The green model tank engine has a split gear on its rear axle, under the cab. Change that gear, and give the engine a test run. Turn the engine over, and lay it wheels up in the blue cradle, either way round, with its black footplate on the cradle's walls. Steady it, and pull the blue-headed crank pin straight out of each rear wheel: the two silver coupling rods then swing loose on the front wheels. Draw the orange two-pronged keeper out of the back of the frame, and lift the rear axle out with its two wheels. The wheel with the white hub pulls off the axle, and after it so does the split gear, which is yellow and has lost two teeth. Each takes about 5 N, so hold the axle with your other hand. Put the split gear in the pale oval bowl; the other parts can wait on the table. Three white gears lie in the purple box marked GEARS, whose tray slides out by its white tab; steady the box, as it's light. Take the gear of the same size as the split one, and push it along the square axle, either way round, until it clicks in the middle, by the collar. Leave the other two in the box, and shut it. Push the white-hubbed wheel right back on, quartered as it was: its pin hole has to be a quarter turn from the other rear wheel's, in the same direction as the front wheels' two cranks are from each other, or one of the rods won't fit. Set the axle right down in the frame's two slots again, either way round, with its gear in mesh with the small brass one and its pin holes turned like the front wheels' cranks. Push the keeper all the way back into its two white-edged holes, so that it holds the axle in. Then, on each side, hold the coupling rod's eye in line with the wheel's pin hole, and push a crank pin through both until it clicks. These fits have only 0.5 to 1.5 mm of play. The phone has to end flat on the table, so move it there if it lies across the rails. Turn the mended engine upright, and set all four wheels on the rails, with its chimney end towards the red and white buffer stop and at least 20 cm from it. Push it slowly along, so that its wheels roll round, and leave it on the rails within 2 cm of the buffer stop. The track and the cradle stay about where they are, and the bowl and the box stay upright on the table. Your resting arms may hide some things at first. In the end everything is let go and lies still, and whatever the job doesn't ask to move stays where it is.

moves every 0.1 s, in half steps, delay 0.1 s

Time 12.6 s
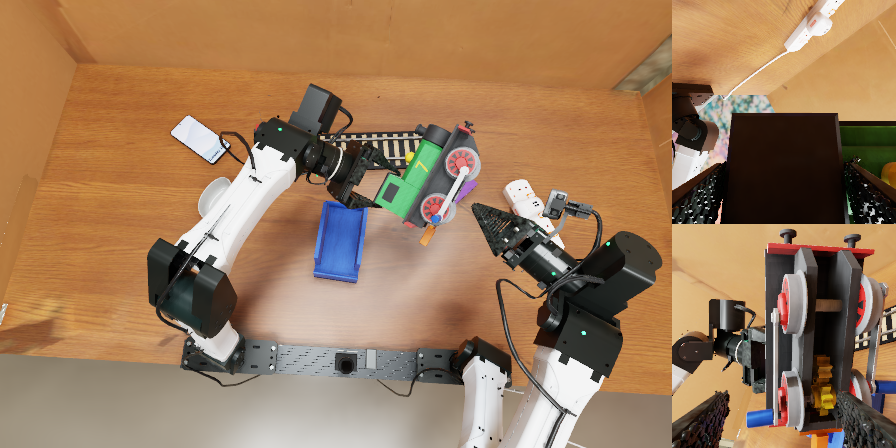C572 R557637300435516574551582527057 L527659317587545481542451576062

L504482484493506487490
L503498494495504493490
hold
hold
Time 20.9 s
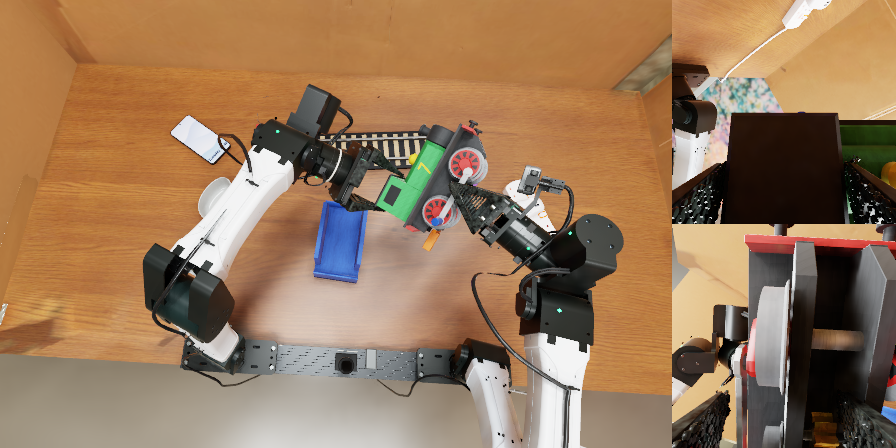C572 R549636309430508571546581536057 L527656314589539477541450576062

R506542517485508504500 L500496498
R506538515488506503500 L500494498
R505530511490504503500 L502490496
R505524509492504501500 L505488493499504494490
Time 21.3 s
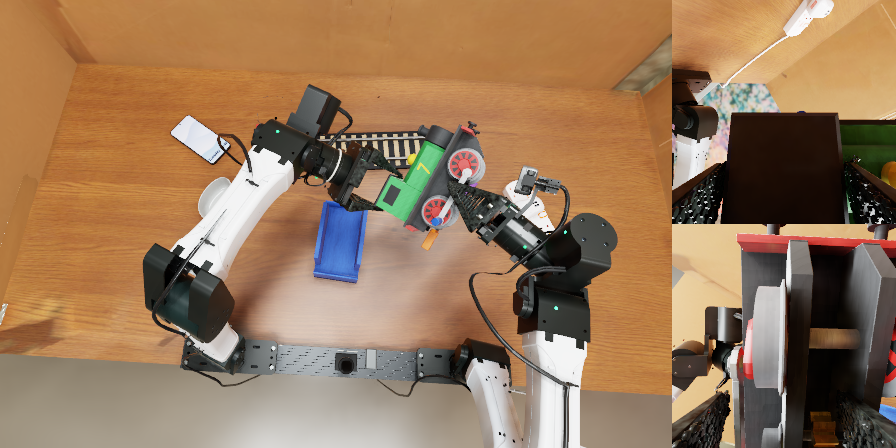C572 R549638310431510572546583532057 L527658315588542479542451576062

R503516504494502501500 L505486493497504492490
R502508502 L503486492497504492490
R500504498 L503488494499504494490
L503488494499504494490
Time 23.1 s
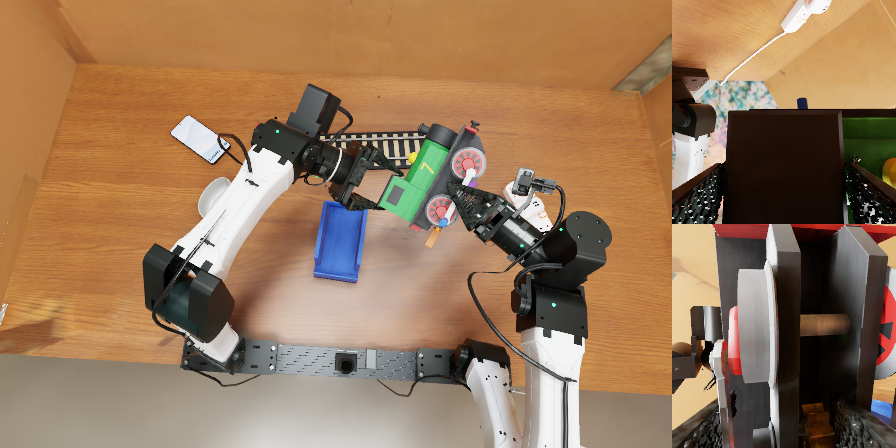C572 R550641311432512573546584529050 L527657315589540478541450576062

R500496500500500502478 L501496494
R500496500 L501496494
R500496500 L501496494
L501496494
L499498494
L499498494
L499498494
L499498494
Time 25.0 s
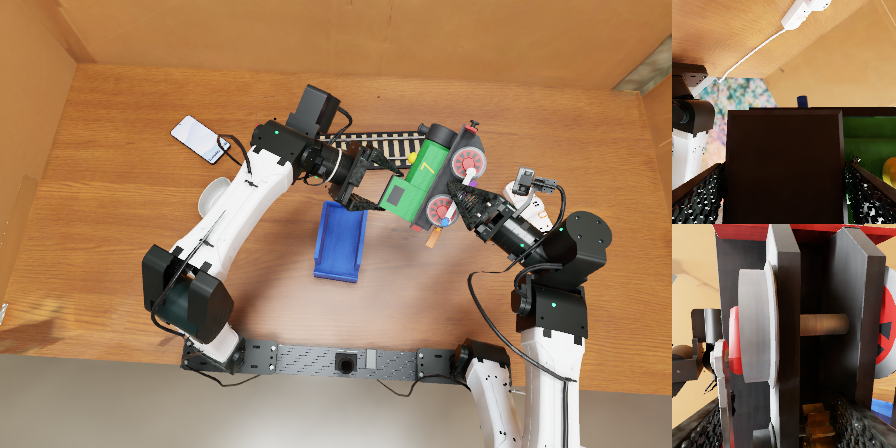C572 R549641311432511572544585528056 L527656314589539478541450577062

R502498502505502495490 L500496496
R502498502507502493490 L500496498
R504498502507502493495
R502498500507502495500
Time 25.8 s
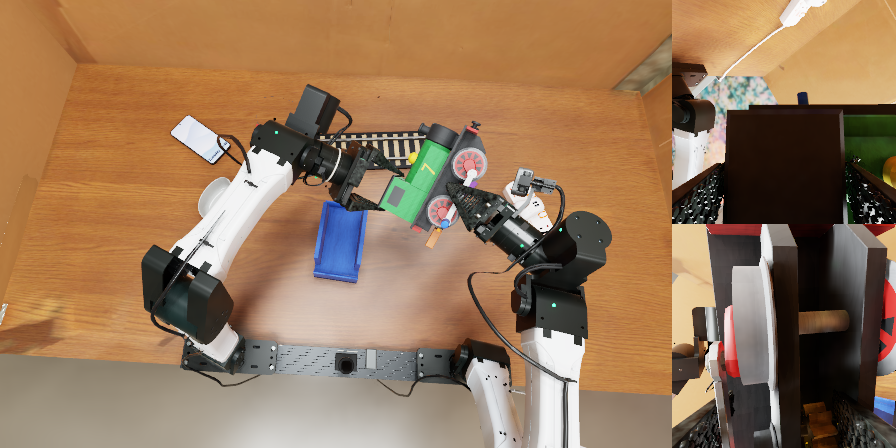C572 R549641310432512572544585528052 L527656314590538477541449576062

R512496497
R523496491502502498500
R528494485
R528492483
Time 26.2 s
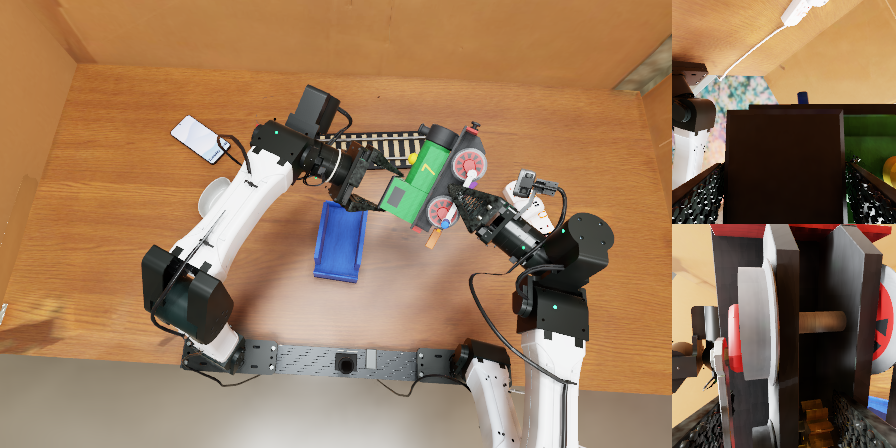C572 R551641310432512573546584529052 L527656314590538477541450576062

R526490481
R526488481 L500500504
R523486479 L495500507
R519484478 L495500511
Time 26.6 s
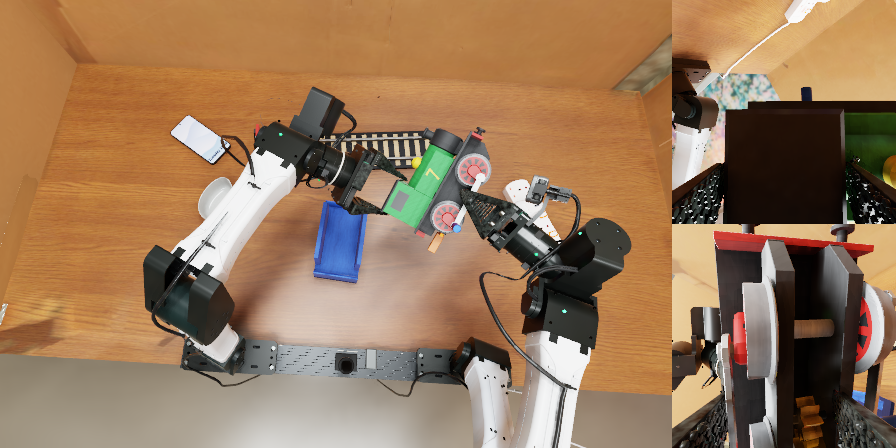C572 R555641308433513573547584528052 L529656312589538475542451576062

R511480477504498498500 L492500513499502494490
R503476474504496497500 L490500513497504490490
R499474474505496495500 L492500513496508483490
R497472475507496493500 L501504510494512481490
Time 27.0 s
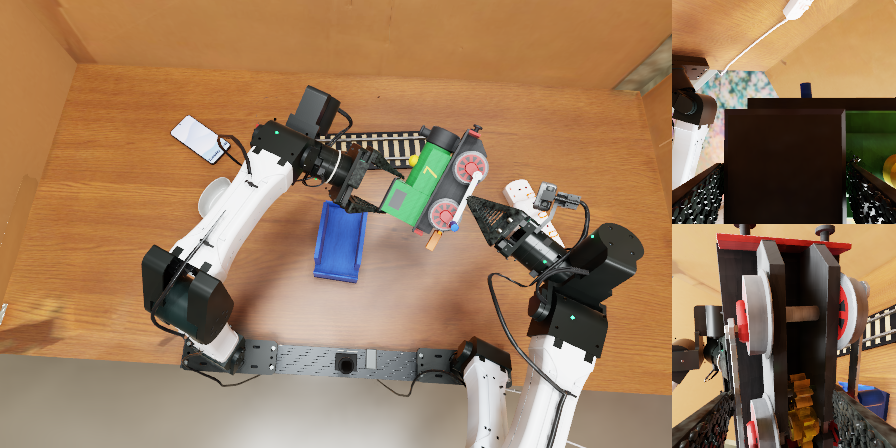C572 R557642304434515573547585525052 L527654313590535475541450576062

R492468483511496493500 L507516507492514485490
R487464488513496495500 L509534509489514489490
R487470494508496499500 L508544515492508497490
R484472500508496501500 L508546517
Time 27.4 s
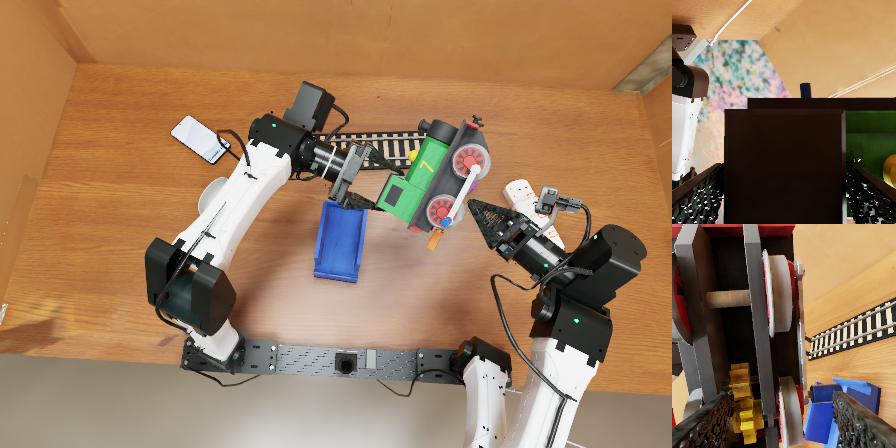C572 R558642304435517574549584524052 L527650312592522467539447575062

R484476502506494503500 L506542515499500508490
R484480502502496504500 L507540513499500510490
R486486502499496506500 L507542513499500512490
R485486504502496504500 L508544515497498512490
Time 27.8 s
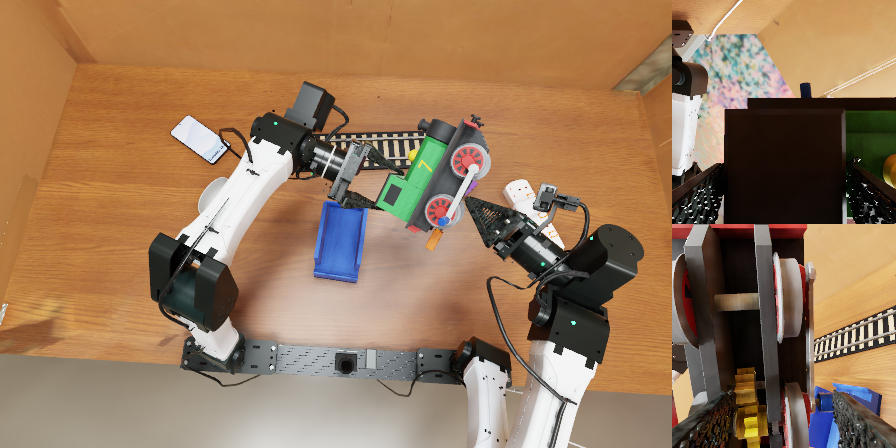C572 R556640304436516575551582526052 L527650312592519465539446575062

R488488503501496506500 L507544513497498512490
R490490499499496506500 L505534509497498510490
R492494497497496508500 L502524502497498508490
R493496495497494506500 L500514498
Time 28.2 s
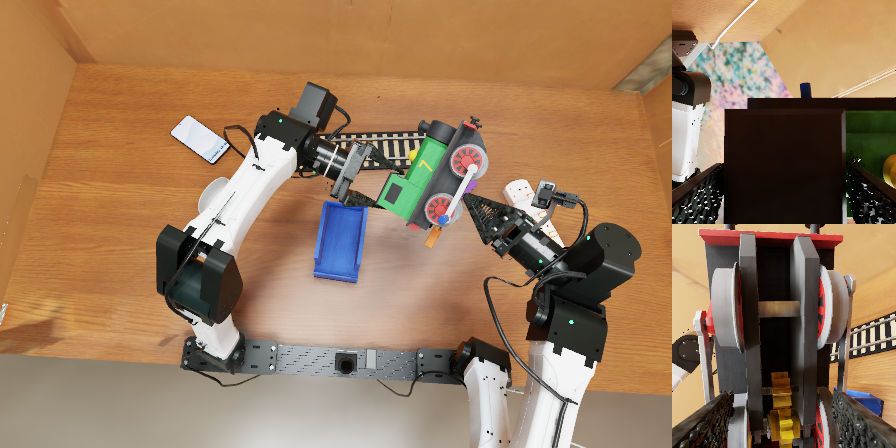C572 R556639305436515575552581528052 L527654314592521466540447575062

R491496495497494506500 L500508496
R491494495497494506500 L501506494
R493494495497494506500 L501506494
R493494495500496504500 L501504494
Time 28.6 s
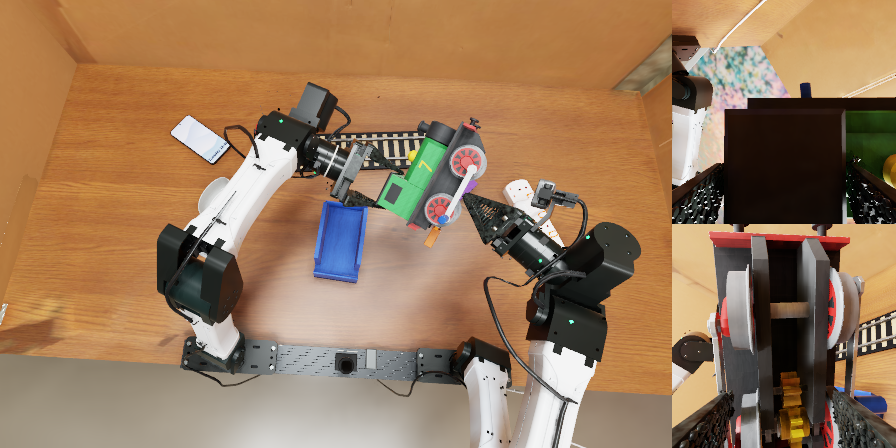C572 R555639305436516575551582527052 L527655314591523467540448575062

R493494495 L500500496
R495494495 L500496496
R497494496 L500496498
R496494498 L498496498
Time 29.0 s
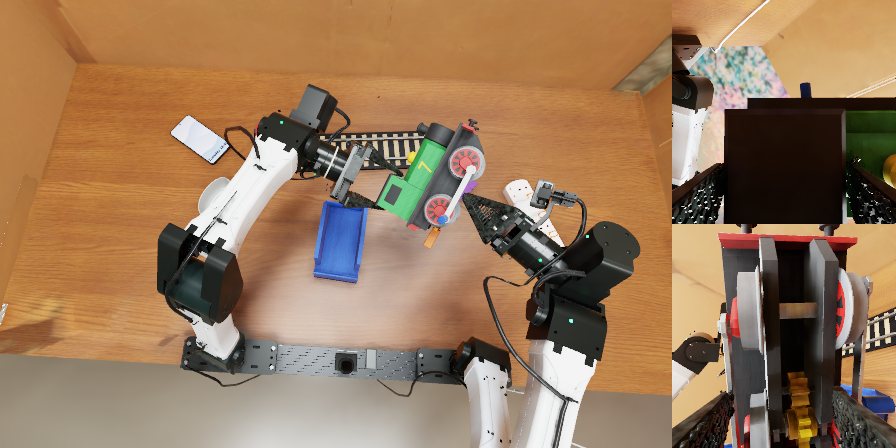C572 R555639305435515574549583526052 L527656314591523466541449576062

R498496498 L498494498
R500496498 L500496498
L500496498
L498494498
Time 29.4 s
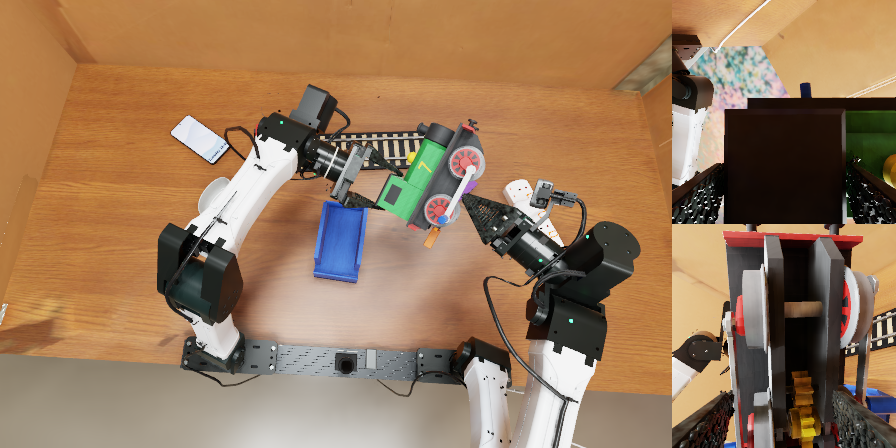C572 R555639305434515574549583527052 L527656314591523466541450576062

L498494498
R508506501503496504505 L500494498
R514512502507492509505 L500496498
R516526498504488517500 L498494498
R515538496496486520500 L498496498
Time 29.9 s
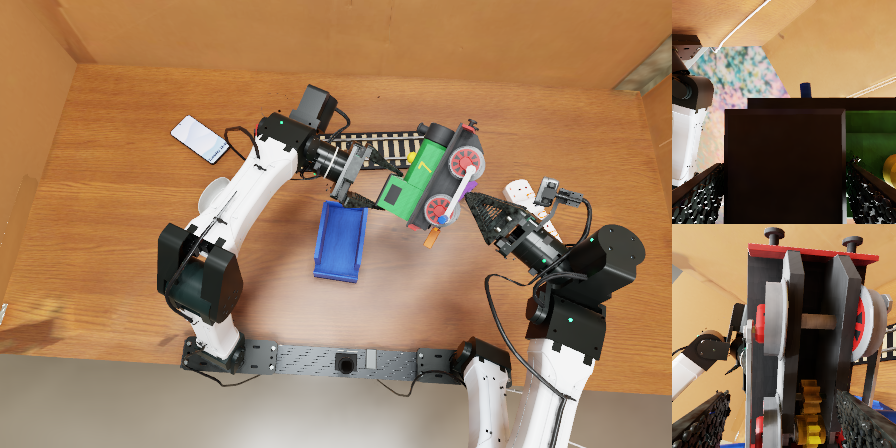C572 R556637305432509573549580536057 L527656314591523466541450576062

R509538495490488519500 L500496498
R500532498488492517500 L500496498
R496526503490494513500 L498496498
R495522507489498511500 L498496498
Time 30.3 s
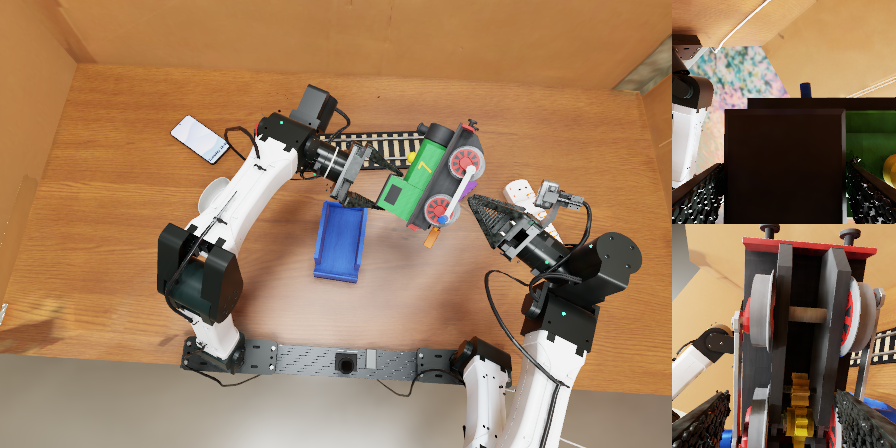C572 R557639305428504569543581540057 L527656314591523466541450576062

R495524511487500510500 L500496498
R494524513489502507500 L500496498
R496522516491504505500
R502522514491506505500
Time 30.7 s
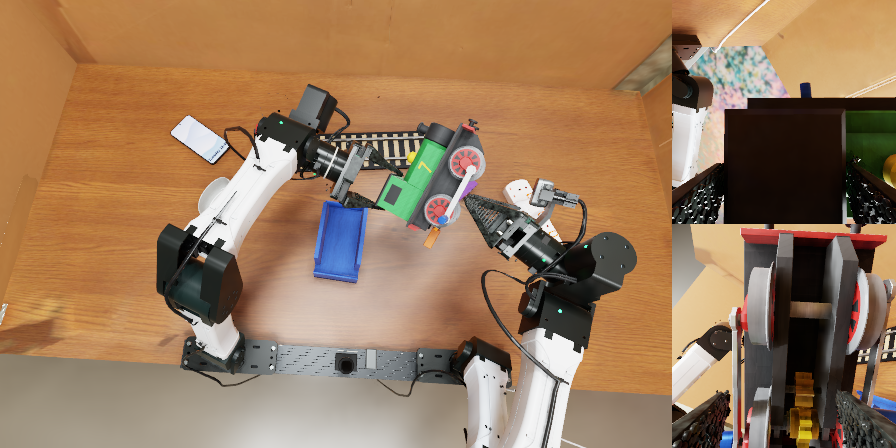C572 R555639305425502567539582541057 L527656314591523467540449576062

R506522515491506505500
R508524513491506505500
R508524513491506505500
R507522511492506503500
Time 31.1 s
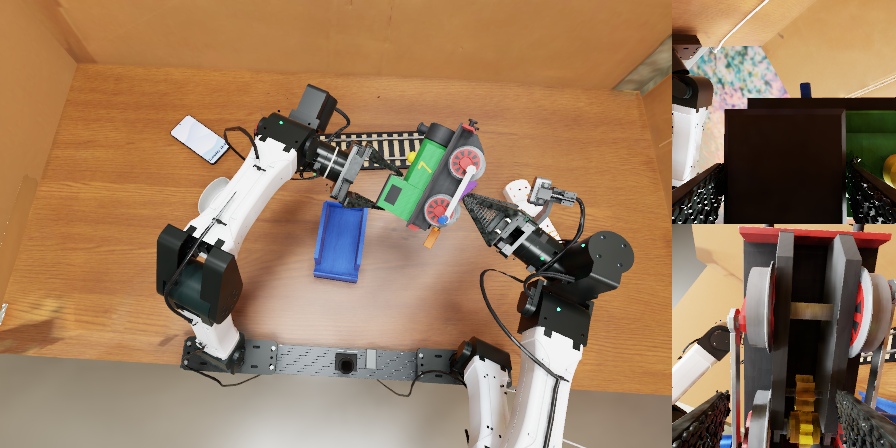C572 R554640305425502566539582541057 L527655314591523467540449576062

R507522511492506503500
R507518509492506503500
R505512507496504502500
R504506502
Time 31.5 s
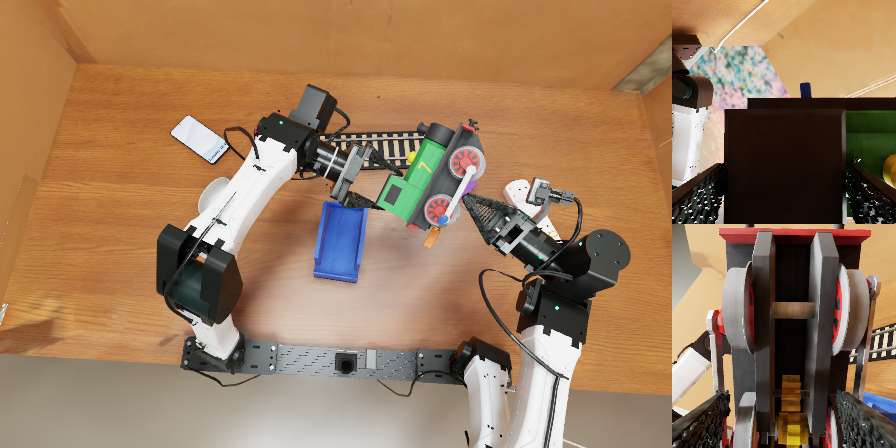C572 R555642306427503568538584538057 L527655314591523467540449576062

hold
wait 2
R498500504
R495500505
R493500509
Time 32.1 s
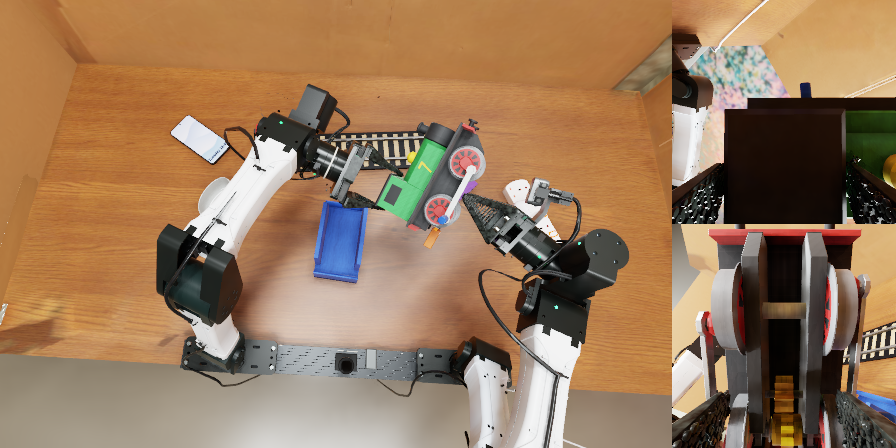C572 R555642307427503568538585537057 L527655314591523467540449576062

R493500509
R493500511
R495500511
R492500513
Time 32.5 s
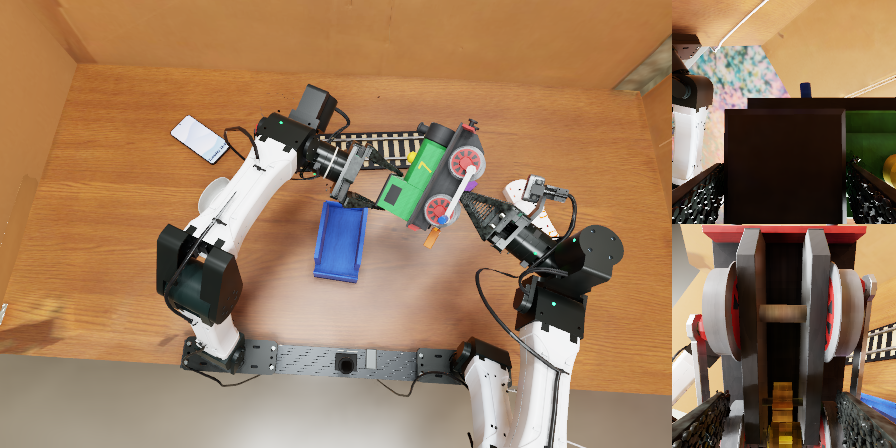C572 R554643308427503568538584537057 L527655314591523467540449576062

R490498513
R486498514
R488496515
R493496511
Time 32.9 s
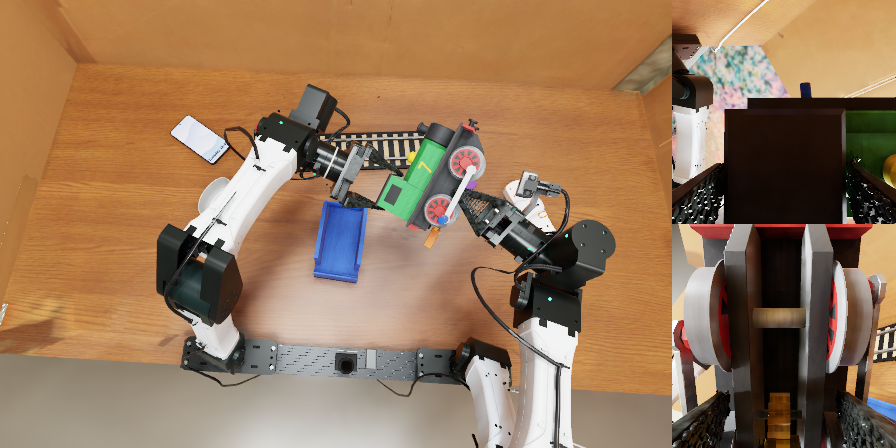C572 R552643310426504567538584537057 L527655314591523467540449576062

R493494511
R490492513
R491492509
R495492505
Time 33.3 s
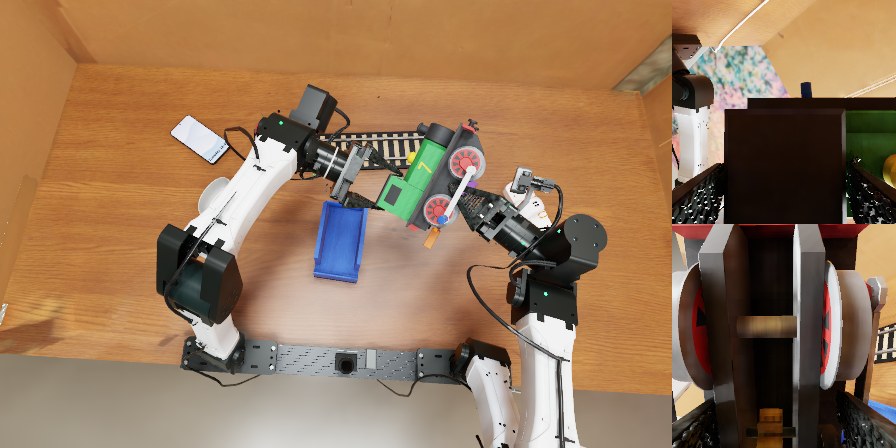C572 R551644312427504568538585536057 L527656314591523467541449576062

R496490502
R496490502
R496490502
R496490502
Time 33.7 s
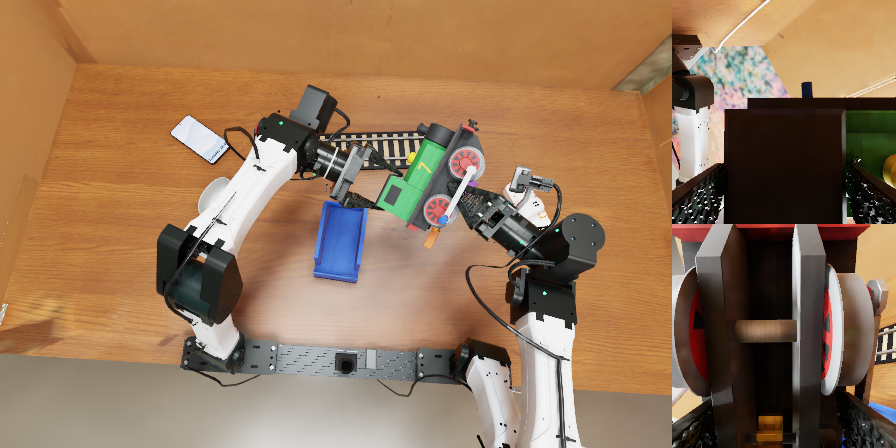C572 R550644313427504569539585535057 L527656314591523467541449576062

R496490500
R498490500
R498490498
R498490498
R498492500
R498492500
R500492500
R500492500
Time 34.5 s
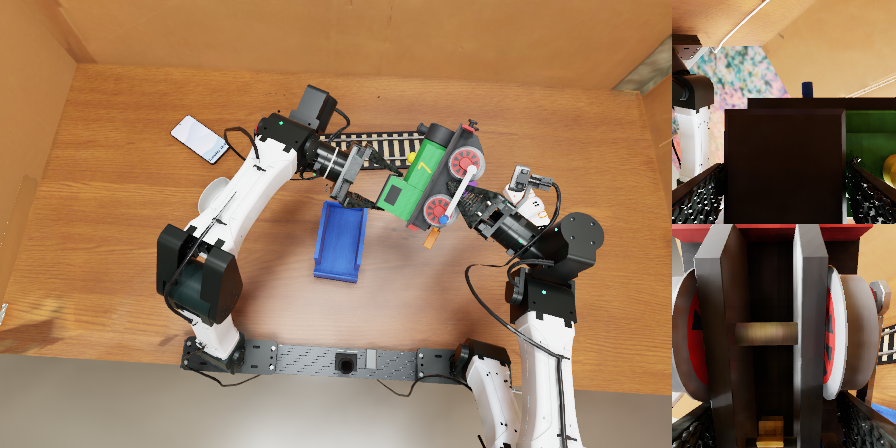C572 R550644313427504569538585535057 L527656314591523466541449576062

R502494500
hold
hold
hold
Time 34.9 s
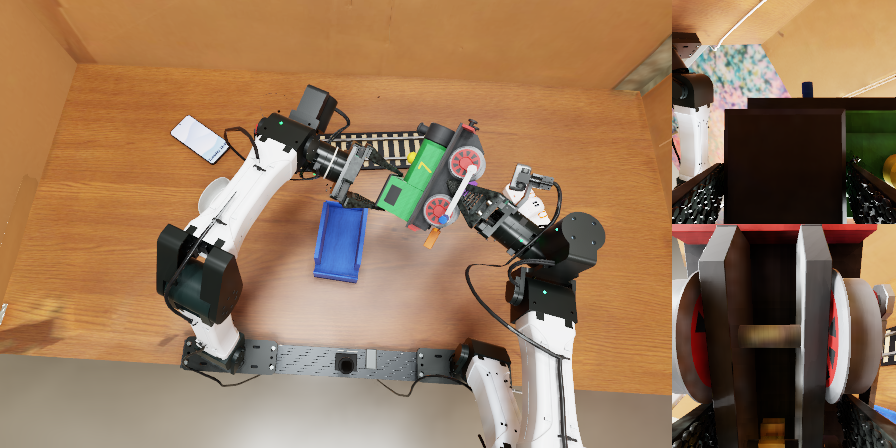C572 R550643313427504569539585536057 L527655314591522466540449576062

R500498498500500500471
R500496496500500500471
R502498496498500500485
R503498494498502500485
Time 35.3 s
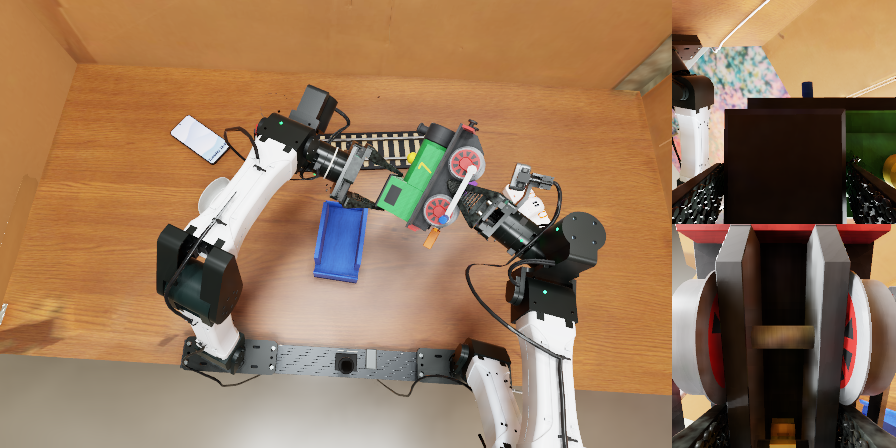C572 R550643313427504568538585537043 L527656314591523467541449576062

R502498496500502500485
R502498496
R502498496
R502500496
R502500496
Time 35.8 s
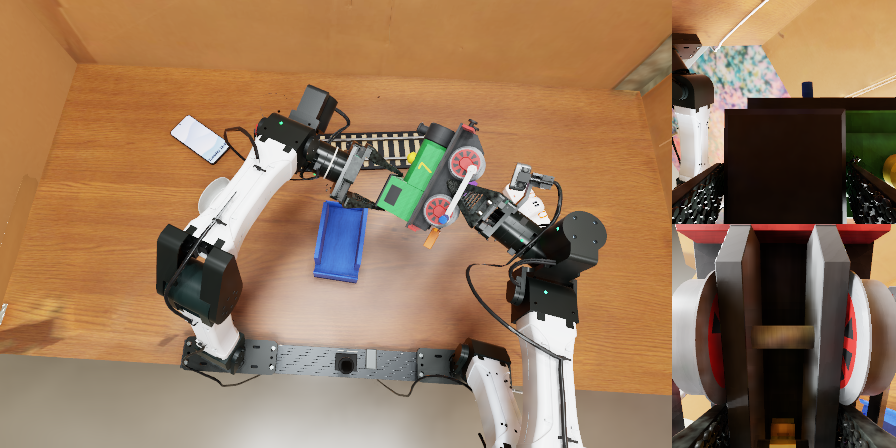C572 R550643313427504568538585537043 L527655314591523466541449576062

hold
hold
hold
hold
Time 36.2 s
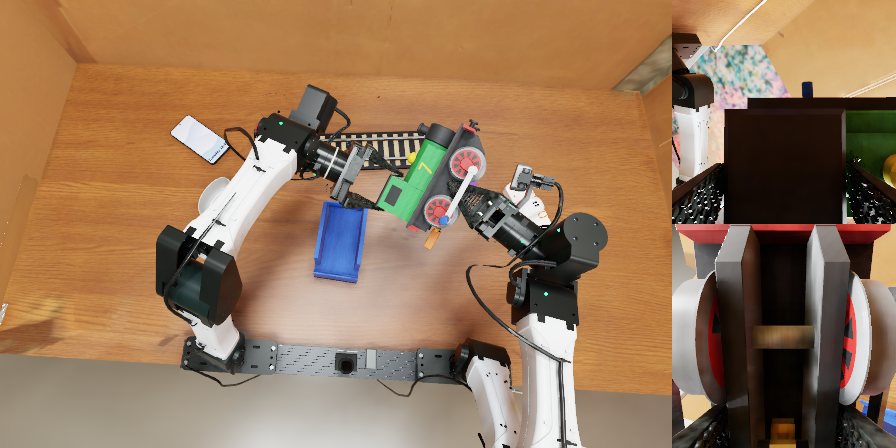C572 R550642312427504568539584537043 L527655314591523466541449576062

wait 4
L500502502500500502533
L500502502500500502533
L500512504499500506521
R496494500 L499536506500496514500
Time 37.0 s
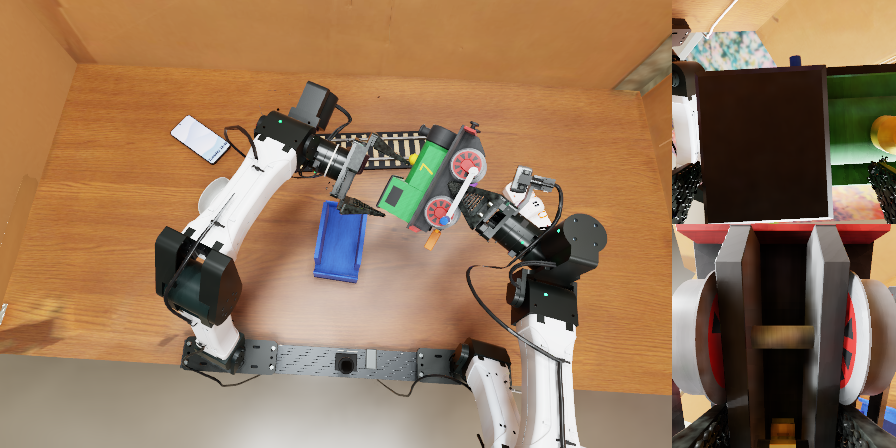C572 R550643312427504569538585535043 L528650313592516464539446575092

R496492500 L499540510502494516500
R496492500 L499540512500494516500
R496492500 L499540510498494516500
R496492500 L499536506498496514500
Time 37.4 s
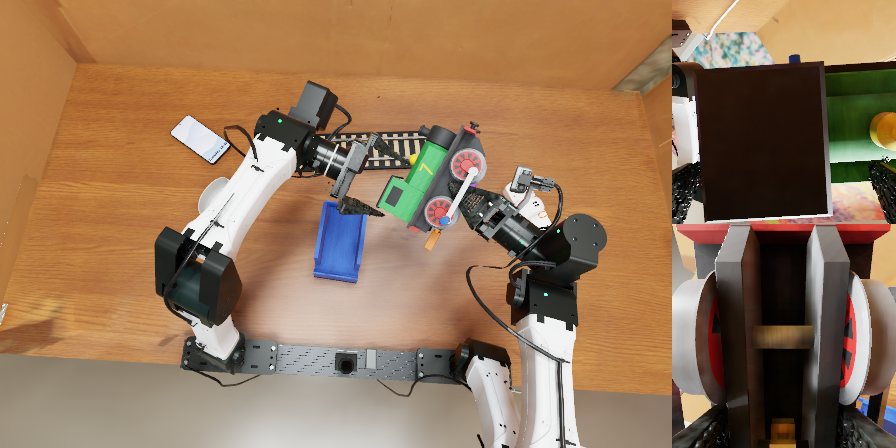C572 R550644312427504569538585535043 L528651313592518465539445574093

R498492500 L500530504497496512500
R498494500 L500522504495498507500
R500492500 L472508513495498505500
R500494500 L447496520
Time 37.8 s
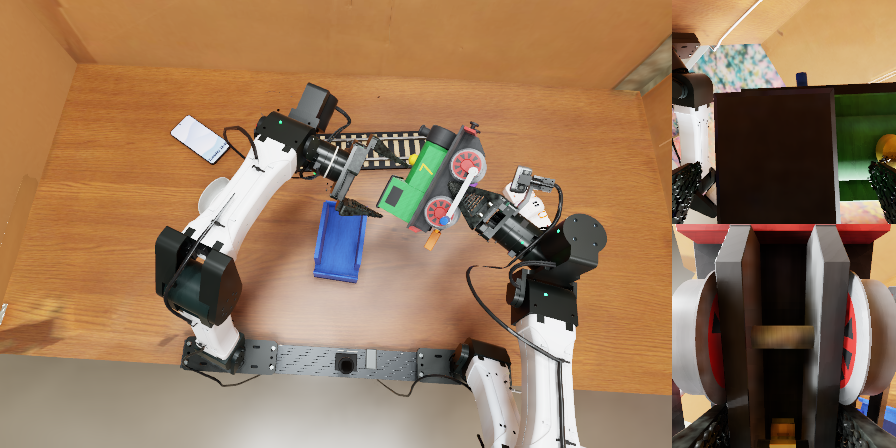C572 R550644312427504569538585535043 L527654313591523465541450576093

R500494500 L437484539519500492500
R500494500 L439474551545502481500
R500494500 L455476543563504475500
R500494500 L465480536574504475500
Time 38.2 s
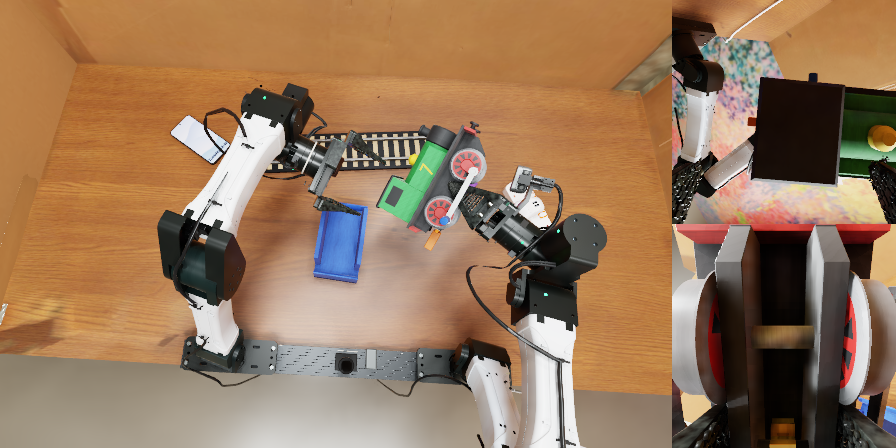C572 R550643312427504569538585535043 L517654315591524465542455579093

R500494500 L469486522573504479500
R500494500 L468488512569504482500
R500494500 L462492497566506486500
R500494500 L459492489566506486500
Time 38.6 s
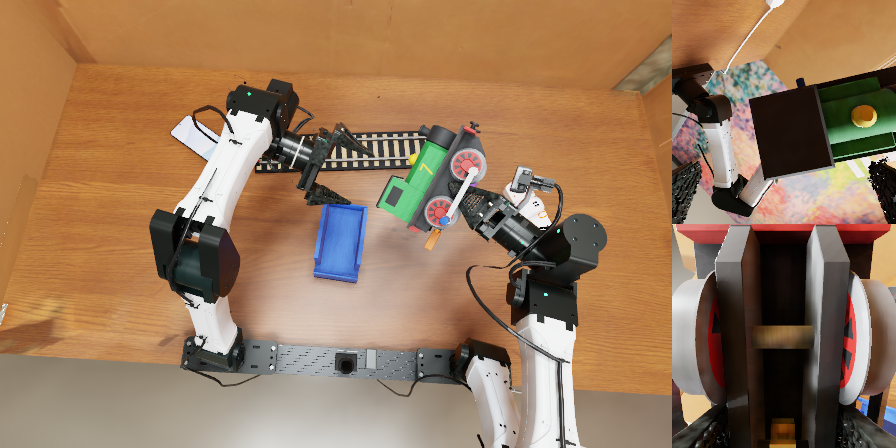C572 R550643312427504569538585535043 L512655319592526471539431561093

R511492493 L457496487568506486500
R522490485 L460498485568506488500
R519494478497500490490 L460498485568508488500
R507500473492498483490 L460500485568508490500
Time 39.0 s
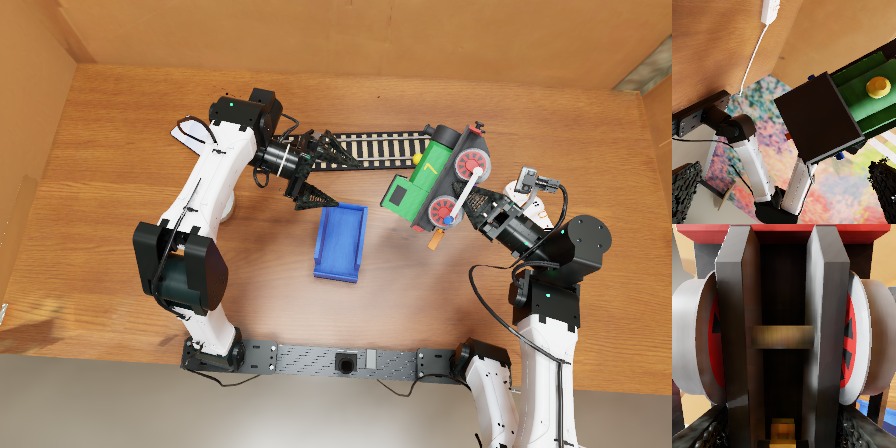C572 R553643312429506570539586532043 L506657317593529476536415538093

R472504479492494469490 L459502487568508490500
R451506488493492459490 L460502485568508490500
R440512497494494451490 L460502485569510492500
R445520507490500450490 L460502485569510492500
